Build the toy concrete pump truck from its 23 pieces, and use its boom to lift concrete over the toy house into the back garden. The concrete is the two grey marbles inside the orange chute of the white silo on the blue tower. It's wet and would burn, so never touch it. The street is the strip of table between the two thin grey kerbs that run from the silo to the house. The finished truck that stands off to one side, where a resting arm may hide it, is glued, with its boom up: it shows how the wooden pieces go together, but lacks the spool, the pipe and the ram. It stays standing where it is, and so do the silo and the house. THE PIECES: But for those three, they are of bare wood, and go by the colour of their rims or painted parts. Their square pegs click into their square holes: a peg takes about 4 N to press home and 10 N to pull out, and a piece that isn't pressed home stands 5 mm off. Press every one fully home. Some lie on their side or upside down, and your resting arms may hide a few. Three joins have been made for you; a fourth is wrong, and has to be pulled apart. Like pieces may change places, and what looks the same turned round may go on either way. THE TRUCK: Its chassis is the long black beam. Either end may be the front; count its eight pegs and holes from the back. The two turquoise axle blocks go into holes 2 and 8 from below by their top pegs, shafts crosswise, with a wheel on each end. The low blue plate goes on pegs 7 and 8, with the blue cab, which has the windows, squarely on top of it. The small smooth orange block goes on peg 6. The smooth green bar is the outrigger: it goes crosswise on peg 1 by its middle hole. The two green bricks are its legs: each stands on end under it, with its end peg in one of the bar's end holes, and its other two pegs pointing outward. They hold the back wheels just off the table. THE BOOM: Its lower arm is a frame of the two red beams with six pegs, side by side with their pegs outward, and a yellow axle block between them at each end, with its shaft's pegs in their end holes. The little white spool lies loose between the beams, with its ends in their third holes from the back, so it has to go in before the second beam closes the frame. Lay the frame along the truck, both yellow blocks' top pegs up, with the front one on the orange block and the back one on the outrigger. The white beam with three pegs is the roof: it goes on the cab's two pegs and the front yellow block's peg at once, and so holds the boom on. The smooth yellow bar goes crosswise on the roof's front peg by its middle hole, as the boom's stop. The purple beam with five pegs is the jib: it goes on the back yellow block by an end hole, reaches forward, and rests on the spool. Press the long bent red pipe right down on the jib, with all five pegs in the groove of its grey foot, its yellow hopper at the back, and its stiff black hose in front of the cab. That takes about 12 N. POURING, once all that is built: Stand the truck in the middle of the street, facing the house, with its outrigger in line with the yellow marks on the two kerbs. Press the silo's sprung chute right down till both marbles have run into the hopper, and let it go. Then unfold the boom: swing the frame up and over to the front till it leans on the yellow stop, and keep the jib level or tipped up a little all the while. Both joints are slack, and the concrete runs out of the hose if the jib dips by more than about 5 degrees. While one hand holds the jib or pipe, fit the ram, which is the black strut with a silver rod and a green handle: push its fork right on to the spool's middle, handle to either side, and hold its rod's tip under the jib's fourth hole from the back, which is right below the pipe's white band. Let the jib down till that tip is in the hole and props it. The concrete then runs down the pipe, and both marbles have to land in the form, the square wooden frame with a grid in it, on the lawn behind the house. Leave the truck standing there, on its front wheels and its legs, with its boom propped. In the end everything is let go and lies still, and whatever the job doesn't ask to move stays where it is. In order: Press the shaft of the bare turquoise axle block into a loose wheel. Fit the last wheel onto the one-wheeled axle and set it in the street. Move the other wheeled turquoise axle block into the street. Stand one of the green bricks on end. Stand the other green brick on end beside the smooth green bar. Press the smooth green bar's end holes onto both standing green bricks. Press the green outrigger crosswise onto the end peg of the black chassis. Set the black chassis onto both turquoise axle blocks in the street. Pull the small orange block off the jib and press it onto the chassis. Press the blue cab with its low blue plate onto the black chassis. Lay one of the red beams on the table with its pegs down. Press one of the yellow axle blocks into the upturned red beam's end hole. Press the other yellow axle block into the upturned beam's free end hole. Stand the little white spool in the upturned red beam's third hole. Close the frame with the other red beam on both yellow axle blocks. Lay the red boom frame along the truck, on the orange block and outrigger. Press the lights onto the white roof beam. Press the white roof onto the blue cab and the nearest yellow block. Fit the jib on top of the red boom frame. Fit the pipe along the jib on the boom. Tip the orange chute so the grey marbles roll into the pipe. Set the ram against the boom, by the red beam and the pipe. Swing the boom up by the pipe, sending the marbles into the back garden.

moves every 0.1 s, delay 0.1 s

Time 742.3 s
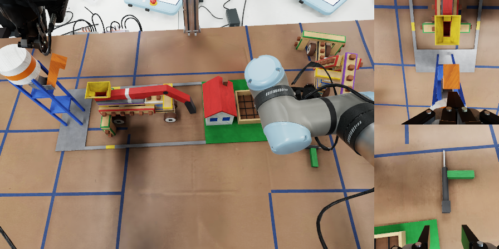C566 R568678321543590497492500400039 L407615352479598500502500400000

R516519496500500496500
R516518496500500496500
R516518496500501496500
R516517497500501496500
R515516497500501496500
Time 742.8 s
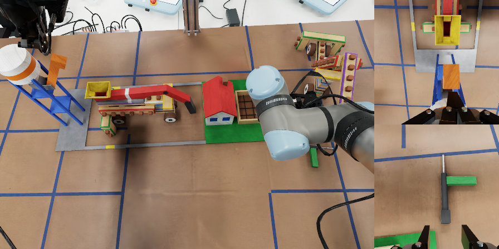C566 R573684319546589497492501400039 L407615352479598500502500400000

R514515497500500496500
R512514497500500497500
R511513498500500497500
R510511498
R509510498500500497500
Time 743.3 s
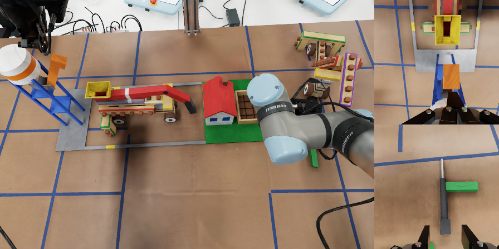C566 R577688318549587496491501400039 L407615352479598500502500400000

R508509498
R507508499
R507508499
R506507499500500498500
R506506499
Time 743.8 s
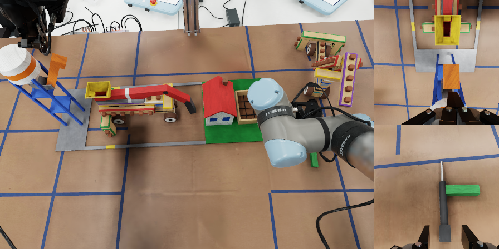C566 R579691318551586496491501400039 L407615352479598500502500400000

R504505499
R504504499
R504504499
R503504500
R503503500
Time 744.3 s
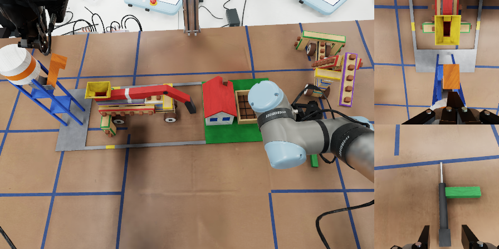C566 R581692317552585496491501400039 L407615352479598500502500400000

R503503500500500499500
R503503500
R503503499
R503503499
R503503499
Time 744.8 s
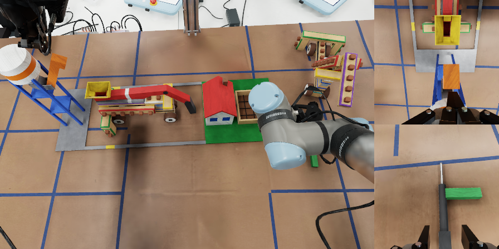C566 R581693317552585496491501400039 L407615352479598500502500400000

R503503500500500499500
R503503500
R503503500
R503503500
R503503500
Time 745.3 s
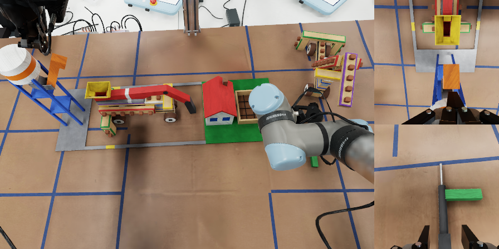C566 R582694317553585496491501400039 L407615352479598500502500400000

R502502500
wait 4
L500502500
L500505500
L503510500
L506515501
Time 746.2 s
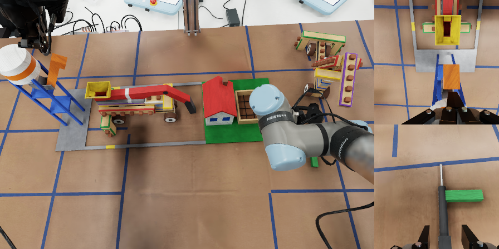C566 R583695317553585496491501400039 L407615352479598500502500400000

L508516501
L511516501
L514516501
L516517501
L516517501
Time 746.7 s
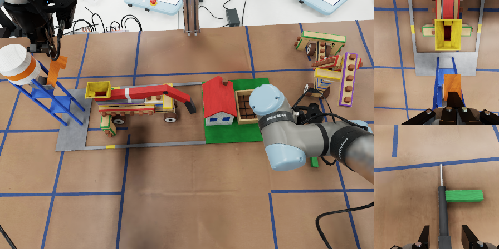C566 R583695317553585496491501400039 L410619353479598500502501400000

L516519500
L516520500
L516521500
L516520501
L515521501
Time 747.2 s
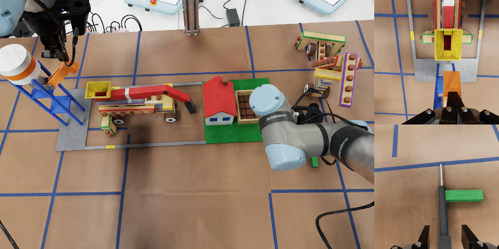C566 R583695317553585496491501400039 L414624353479598500502501400000

L515522501
L514523501
L513523501
L512524501
L511524501
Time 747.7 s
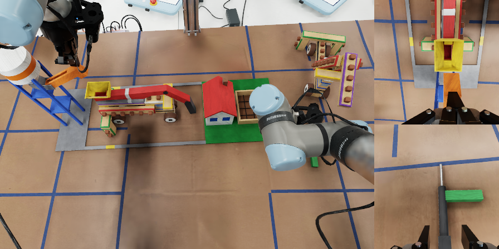C566 R583695317553585496491501400039 L419630353479598500502501400000

L510525501
L509525500
L508525500
L507524500
L505523500
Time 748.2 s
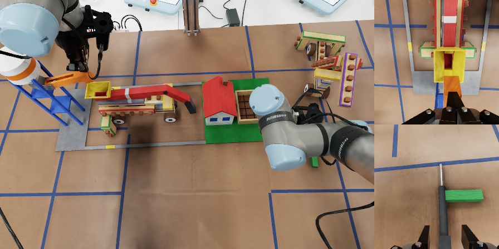C566 R583695317553585496491501400039 L422636353479598500502501400000

L505521500
L504519500
L503516500
L502515500
L502514500
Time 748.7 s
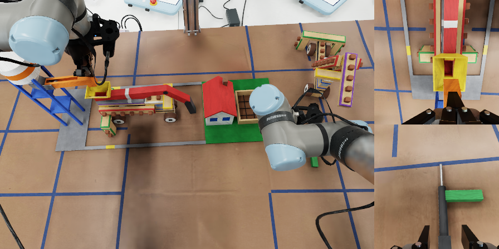C566 R583695317553585496491501400039 L423642353479598500502501400000

L501514500
L501513500
L501512500
L501511500
L501510500
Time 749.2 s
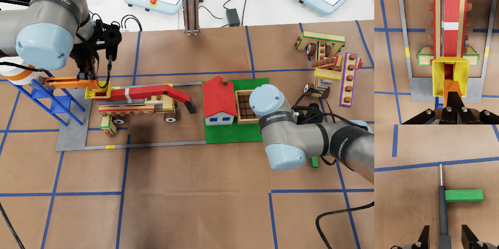C566 R583695317553585496491501400039 L423645353479598500502501400000

L501510500
L500508500
L500508500
L500507500
L500507500
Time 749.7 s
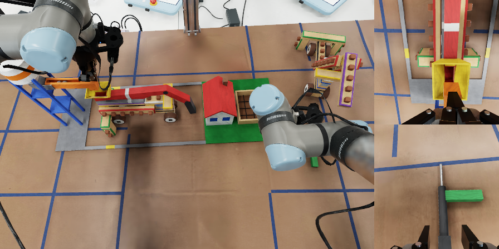C566 R583695317553585496491501400039 L423647353479598500502501400000

L500507500
L500507500
L500507500
L500507500
L500506500
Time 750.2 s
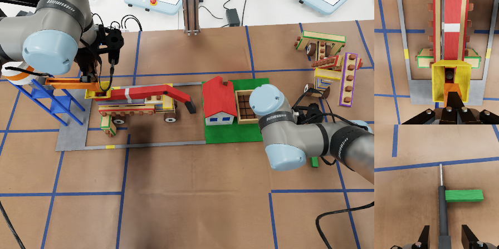C566 R583695317553585496491501400039 L423648353479598500502501400000

L500506500
L499506499
L499506499
L499506499
L499506500
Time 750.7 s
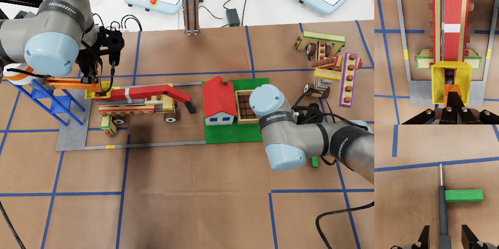C566 R583695317553585496491501400039 L423650353479598500502501400000

L499505500
L499504500
L499503500
L499503500
L499502500
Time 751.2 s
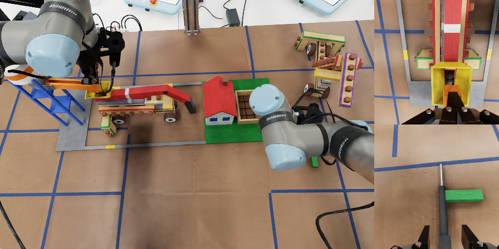C566 R583695317553585496491501400039 L423650353479598500502501400000

hold
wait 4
R501502500 L501496500
R503505499500500499500 L501491500
R505508499 L501485500
R507511498 L501480501
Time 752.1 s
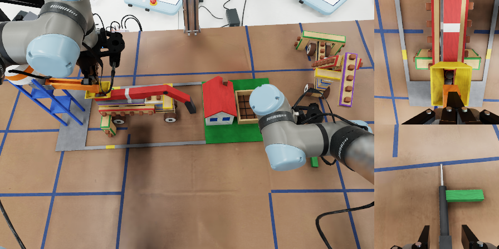C566 R583695317553584496491501400039 L423651353479598499502500400000

R508513498 L500476500
R509514498 L500475500
R509514498 L499474500
R509514498 L498473500
R508513498 L496473500
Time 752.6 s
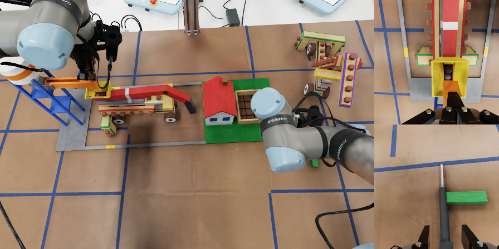C566 R585698317554584496491502400039 L423645353479598499502500400000

R508513498 L495473500
R507511498 L496476500
R507511498 L494476500
R506510498 L493476500
R506510498 L492475500
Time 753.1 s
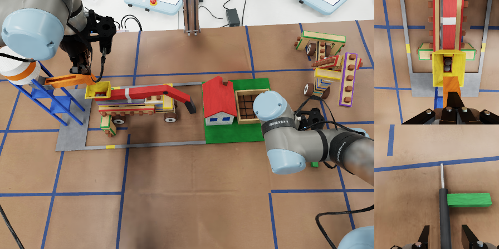C566 R587701317554584496491502400039 L422638353479598499502500400000

R506510498 L491475500
R506509498 L492478500
R505508499 L491478500
R504506499 L490478500
R503506499 L488478500
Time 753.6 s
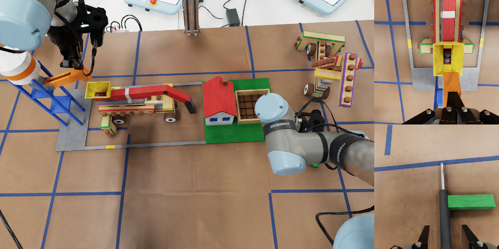C566 R589704317554584496491502400039 L419632353479598499502500400000

R503505498 L487477500
R503504498 L488480500
R502503498 L487480499
R502503498 L486480499
R501502499 L485480499
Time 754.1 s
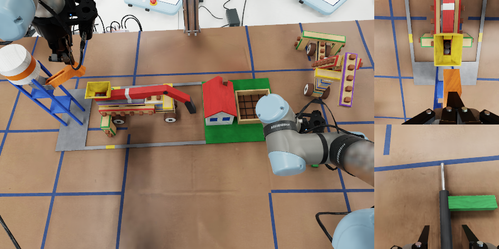C566 R589705317554584496491502400039 L415626353479598499502500400000

R501502499 L484480499
R501502499 L485482499
L487481499
L488480500
L488478500
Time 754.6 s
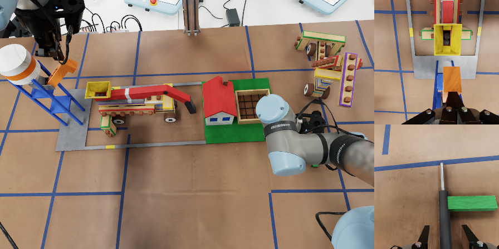C566 R589705316554584496491501400039 L411622353479598499502500400000

L490479500
R500499500500501500461 L498481500
R500499500500501500461 L506483500
R500499500500501500461 L514485500
L519486501
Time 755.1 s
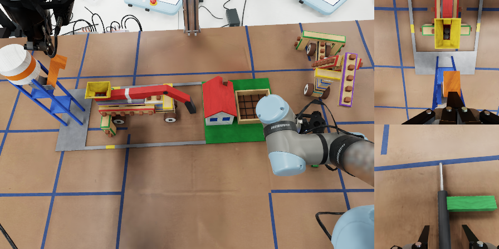C566 R590706316554584496490501400032 L409616353479598499502500400000

R500499501501500500474 L518490501
R500499501501500500486 L519492501
R500499501501500500486 L519495501
R500500500500500500486 L520496501
R500500500 L519498501
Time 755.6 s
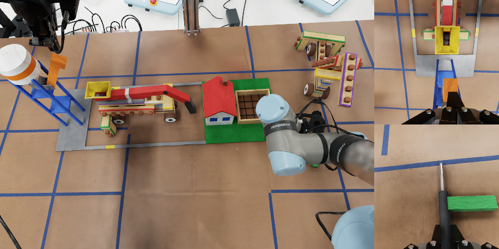C566 R590705316554584496490501401014 L414614353479598500502500400000

L518498501
L517498501
L516498501
L514498501
L513499501
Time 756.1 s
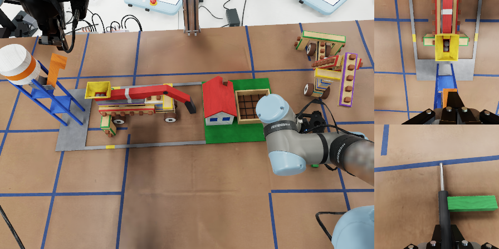C566 R590705316554584495490501401014 L419613353479598500502500400000

L512499501
L511499501
L510499501
L508498500
L507498500
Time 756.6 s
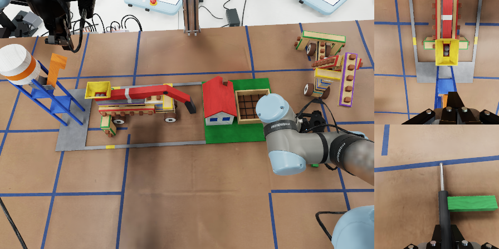C566 R590705316554584495490501401014 L422613353479598500502500400000

L506498500
L506499501
L506499501
L506499501
L506499501
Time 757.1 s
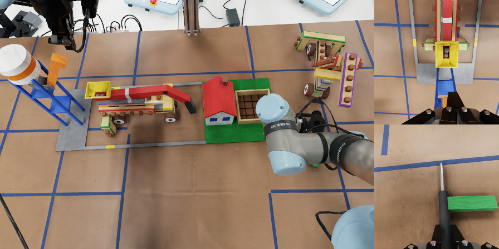C566 R590705316554584495490501401014 L424613353479598500502500400000

L506499500
L506499500
L506499500
L506498500
L506498501
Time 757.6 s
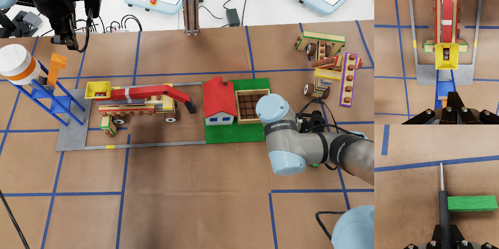C566 R590705316554584495490501401014 L425613353479598500502500400000

L505498501
L505499501
L505499500
L504499500
L503499500
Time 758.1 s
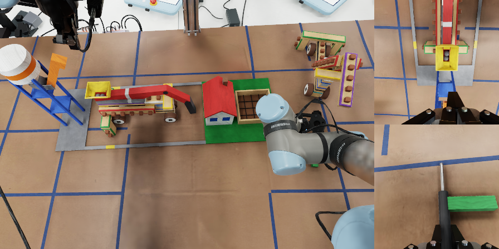C566 R590705316554584495490501401014 L426613353479598500502500400000

L503499500
L502499500
L502499500
hold
hold
hold
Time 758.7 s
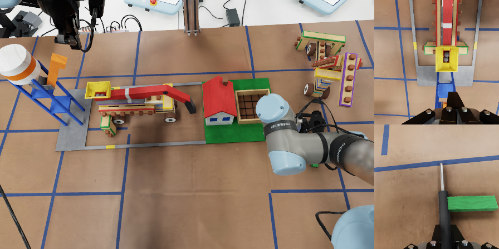C566 R590705316554584495490501401014 L427613353479598500502500400000

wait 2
R500496500 L504502497500499499540
R500491500 L509503494501498498540
R500491500 L509503494501498498540
R498489500 L512505491502498497540
R497488501 L514505489503498497530
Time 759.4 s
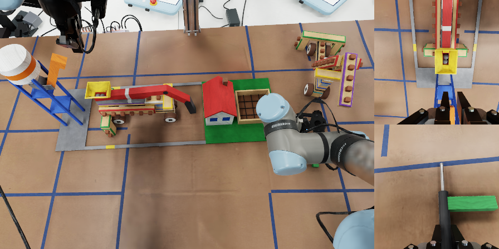C566 R590704316554584495490501401014 L429614352480598500503501400020

R496487501 L516507488503497496514
R495486501500501501490 L518507487503497496500
R494486501 L519508486503497495500
R494486501 L519508486504497495500
R495488502 L516507488503497496500
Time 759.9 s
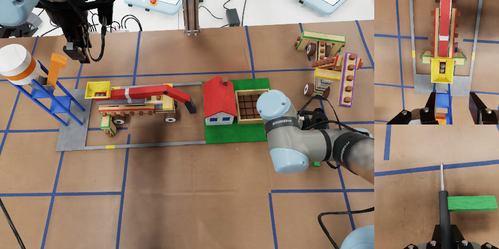C566 R589701316554584495489500401014 L433616349484599502506503400042

R492488502500502501490 L516507487503497496500
R489488502500503501490 L517507487503497496500
R485488502500505502490 L518507487503497495500
R483487501499505502490 L519507486503497495500
R482487501499505502490 L519508486504497495500
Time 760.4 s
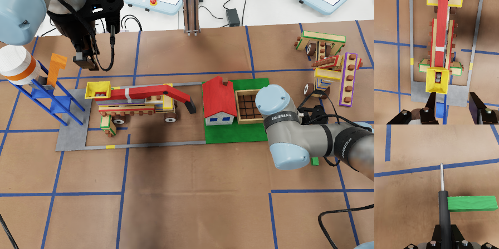C566 R586697316553585493487500401014 L438618345489599505509506401042

R481487501499505502490 L519508486504497495500
R481487501499505502490 L519508486504497495500
R483489502499505502490 L517507487503497496500
R482489502499505502490 L517507487503497496500
R481489502499505502490 L517507487503497496500
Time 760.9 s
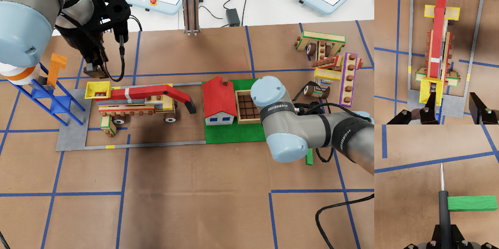C566 R581694316550586489481498402014 L444620341494599508513509401042

R479488501499506502490 L517507487503497496500
R478487501499506503490 L518508486503497495500
R477487501499506503490 L518508486503497495500
R477487501499506503490 L519508486503497495500
R477487502499506503490 L519508486503497495500
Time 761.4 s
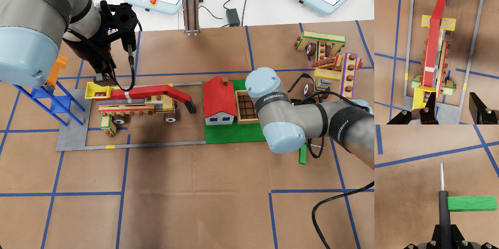C566 R575690316548587485476496403014 L449622337498599511516511402042

R479488502499506502490 L517507487503497496500
R479488502499506502490 L517507487503497496500
R479488501499506502490 L517507487503497495500
R478489501498506503490 L518507487504497495500
R477489501498506503490 L519508486504497495500
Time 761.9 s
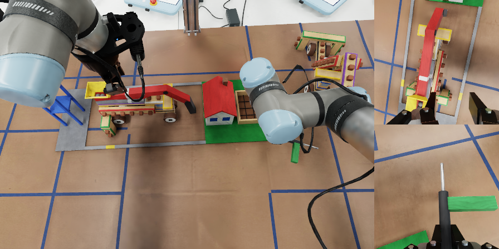C566 R569687317544588481469495405014 L454624333502599514520513403042

R477489501498507503490 L519508486504497495500
R476488501498507503490 L519508486503497495500
R477488501499507503490 L519508486503497495500
R478489501499506502490 L517507487503497496500
R479489501499506502490 L517507487503497496500
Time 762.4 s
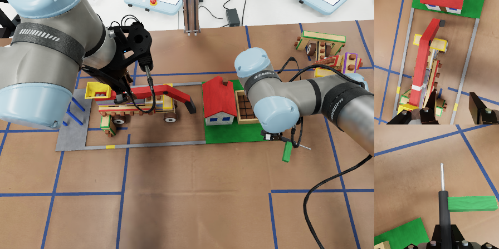C566 R563683317540588476463492407014 L460627329507598518524516404042

R478489501499506502490 L517507487503497496500
R478489501498506503490 L518508487503497495500
R477489501498506503490 L518508486503497495500
R477489501498506503490 L519508486503497495500
R477488501498506503490 L519508486504497495500
